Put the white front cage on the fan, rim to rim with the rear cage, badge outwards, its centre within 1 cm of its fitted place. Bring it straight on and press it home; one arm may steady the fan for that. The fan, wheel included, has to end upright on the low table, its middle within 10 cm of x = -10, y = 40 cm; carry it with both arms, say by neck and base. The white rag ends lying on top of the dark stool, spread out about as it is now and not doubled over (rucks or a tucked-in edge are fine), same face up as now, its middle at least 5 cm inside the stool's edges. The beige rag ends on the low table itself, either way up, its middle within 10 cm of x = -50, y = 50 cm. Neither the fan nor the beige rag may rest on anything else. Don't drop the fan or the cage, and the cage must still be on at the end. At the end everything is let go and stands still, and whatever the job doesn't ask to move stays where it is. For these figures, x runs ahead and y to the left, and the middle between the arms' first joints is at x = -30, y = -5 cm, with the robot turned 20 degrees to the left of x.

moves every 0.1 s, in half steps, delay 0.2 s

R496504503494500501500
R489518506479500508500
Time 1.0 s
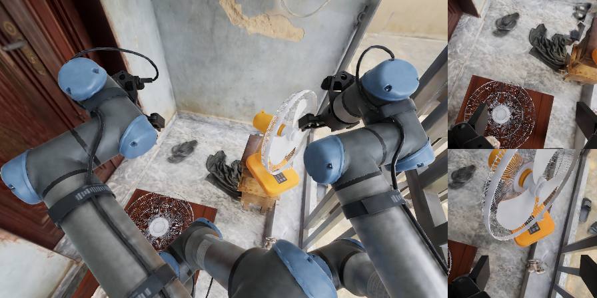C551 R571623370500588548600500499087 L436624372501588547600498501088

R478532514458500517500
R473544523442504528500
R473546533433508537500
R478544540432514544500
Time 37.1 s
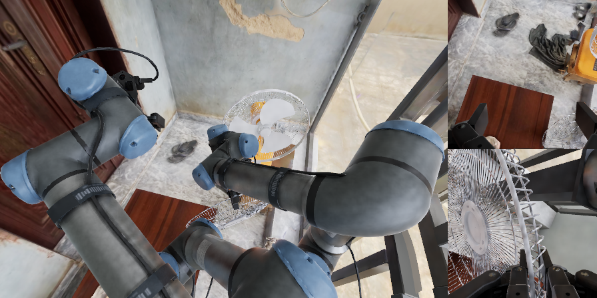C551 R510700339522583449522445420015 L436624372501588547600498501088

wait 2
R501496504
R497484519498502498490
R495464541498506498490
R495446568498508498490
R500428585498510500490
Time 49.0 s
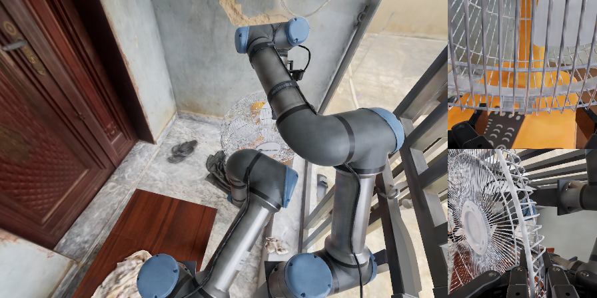C551 R549644406502579439495439421015 L549744423499536593600499502088

L498498502
hold
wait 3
R500500500500500500514
hold
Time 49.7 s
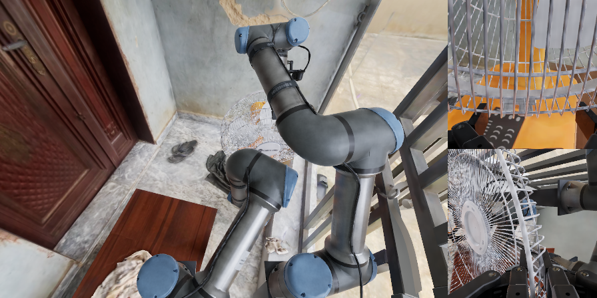C551 R549644406502579439495439421015 L549743423499536593600499502088

R500502502502498502505
R500502502503496504500 L500498500
R500502502503494504493
R500502502501494504500
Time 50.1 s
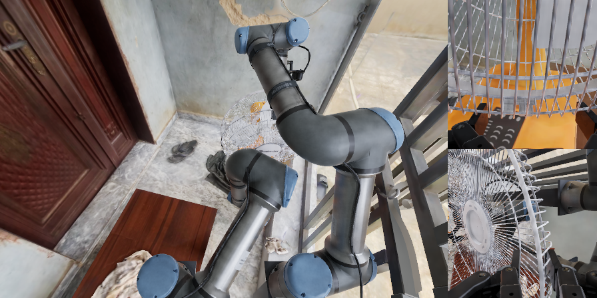C551 R549645406502579439496439421025 L549743423499536593600499502088

hold
R498502502503496504500
R499502504511496502505
R499502504516496501505
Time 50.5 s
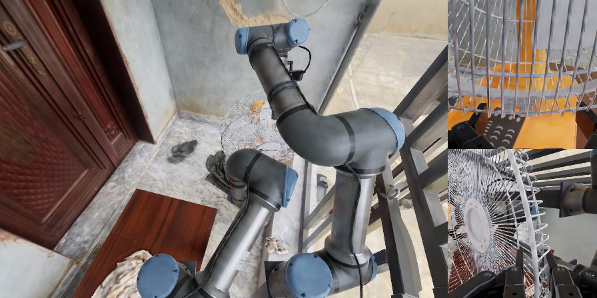C551 R549645406502580440500440420022 L549743423499536593600499502088

R497498507522498500510
R497498507527500502505
R497498507529500501509
R499498504529500501505
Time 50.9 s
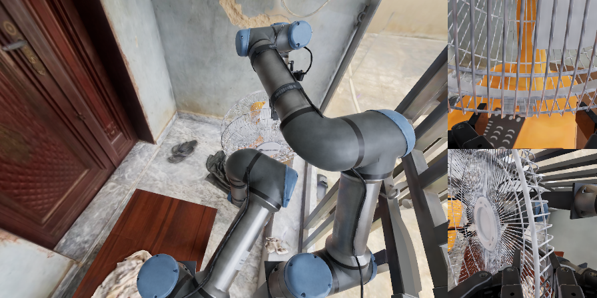C551 R549646407502586448502448414029 L549743423499536593600499502088

R497498507528500499509
R497498509531500501506
R498494512535500500511
R498494514535498502506 L500498500
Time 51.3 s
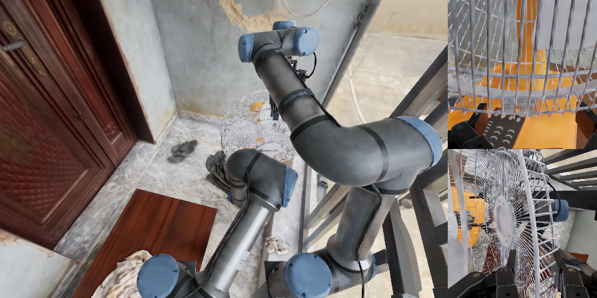C551 R549646409502594465502465406038 L549743423499536593600499502088

R498492514536498500511 L500498500
R498494514537498502506
R499492516536500500513
R497492521535500502507
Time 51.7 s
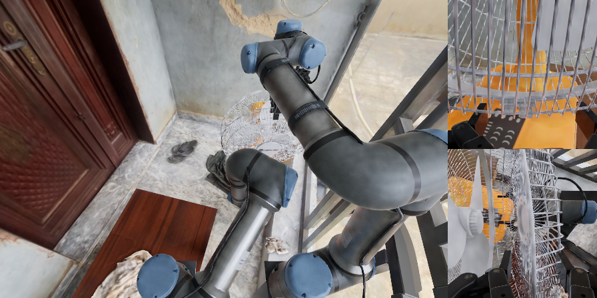C551 R549645411501599486503486401049 L549743423499535593600499502088

R496490523533500501515
R496490525533500501508
R496490527533500501516
R499490529531500501508 L500500502
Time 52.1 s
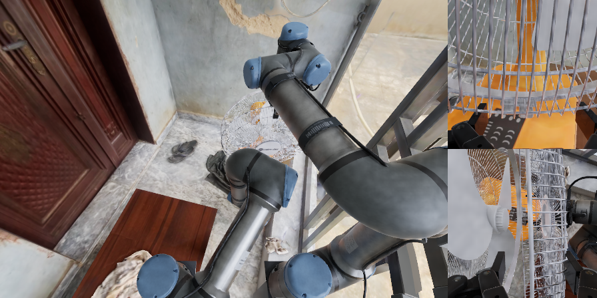C551 R548644415501600508503508400063 L549743423499536593600499502088

R499488531529500501513 L500498502
R497488531527500502506
R497488531527500502510
R497488531524498500506
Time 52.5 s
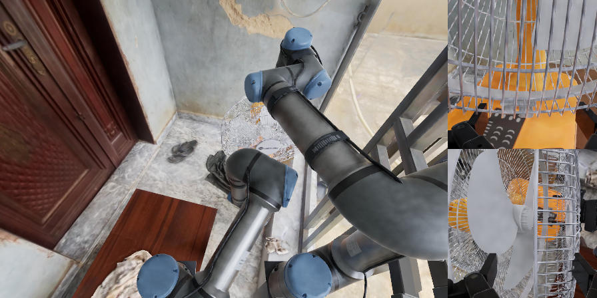C551 R548642420500596526503526404077 L549743423499536593600499502088

R497490533514498500507
R495494533
R496498527
R498500525498500500500 L500498502
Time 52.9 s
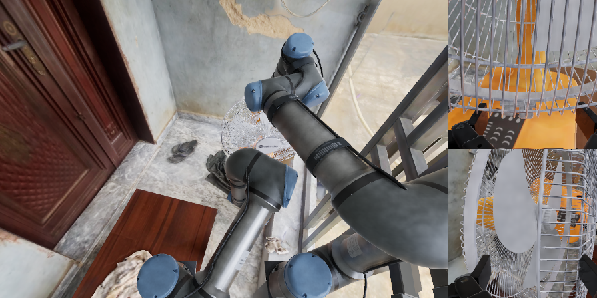C551 R548640426500592538503538408086 L549743423499536593600499502088

R498500527494500499500
R499502531492500499500
R499502529492500499500
R500502524494500501500 L500498500
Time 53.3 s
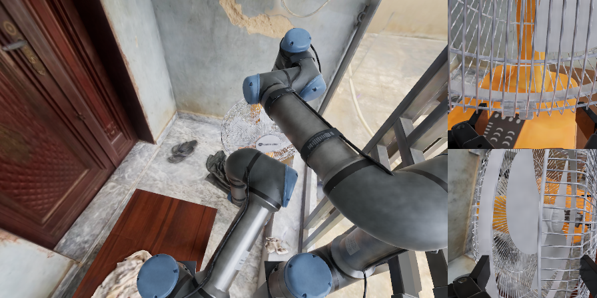C551 R548640431500593536503536407087 L549743424499536593600499502088

R498500523494500501500
R499502518494500501500 L500498500
R498502514
R498502512
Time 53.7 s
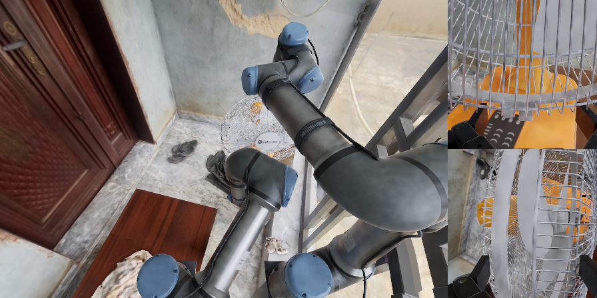C551 R548641435500595532503532405087 L549742424499536593600499502088

R498500512496500501500 L500500500
R498500514
R500500514
R498502512498500498500 L500500502
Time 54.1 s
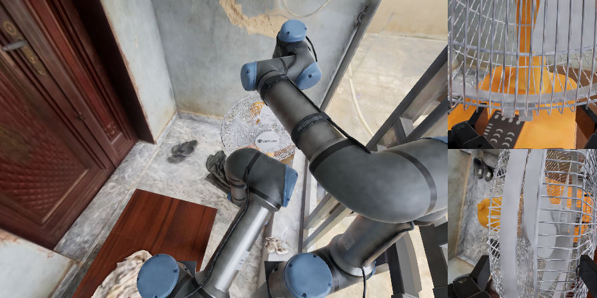C551 R548641438500595530503530405087 L549742424499536593600499502088

R499500508
R499502508
R497500507498500500500
R497500509
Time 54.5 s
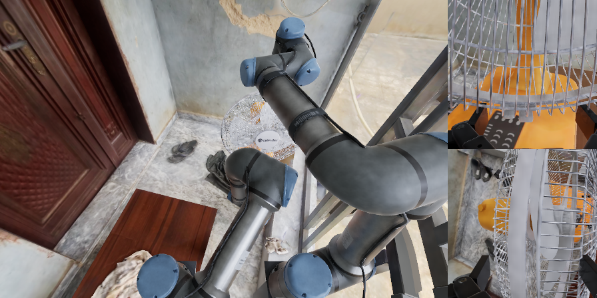C551 R548641440500596529503529404087 L549742424499536593600499502088

R499500508 L500500502
R499500506
R499502506
R499502504
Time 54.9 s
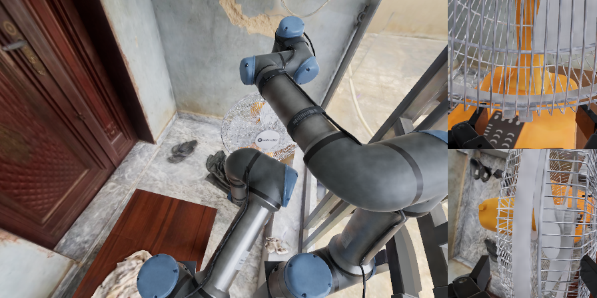C551 R548641441500596528503528404087 L549742424499536593600499502088

R499502506
R499500506 L498500502
R499500506498500500500
R499500506
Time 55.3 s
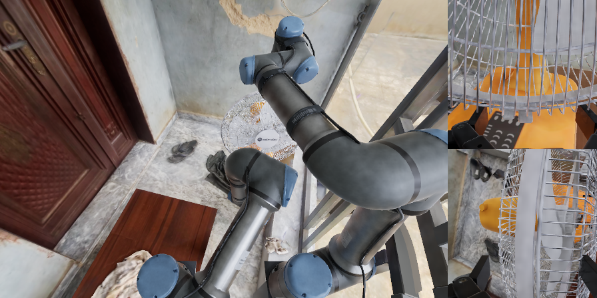C551 R548641442500596528503528404087 L549742424499536593600499502088

R499500506
R499500506 L500500502
R499500506
R499500504
